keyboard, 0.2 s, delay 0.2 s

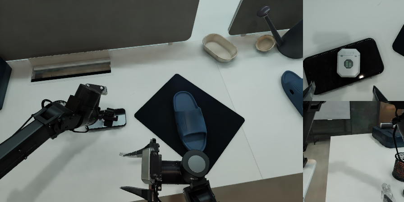R -73 537 89, -100 3 3, 3 2 100, 74. L -185 642 305, 10 87 49, 98 0 -20, 64. Camera 759, 0 87 49, 100 0 0

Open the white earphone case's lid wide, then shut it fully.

esc
